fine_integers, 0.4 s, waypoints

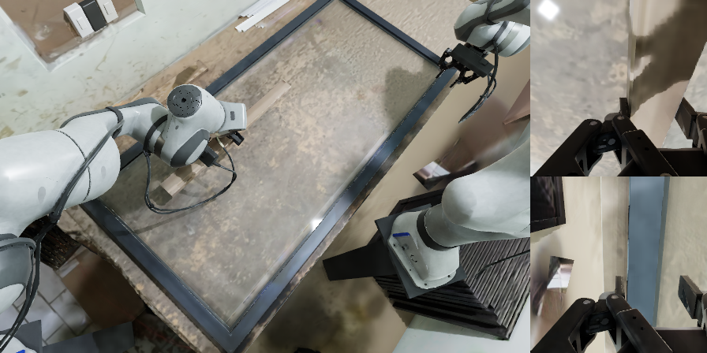R 471 -905 81, 0 0 -100, 85 53 0, 53. L 448 -111 66, 25 -34 -91, 85 52 4, 47. Camera 3 1 868, 32 -20 -93, -29 -95 10
47079,-90472,8062,-15242,-27418,10,5312,44837,-11143,6591,13476,23827,-2423,4677

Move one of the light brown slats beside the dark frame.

47084,-90458,8067,-15240,-27422,4,5296,44982,-11670,3308,13378,23851,-2355,708
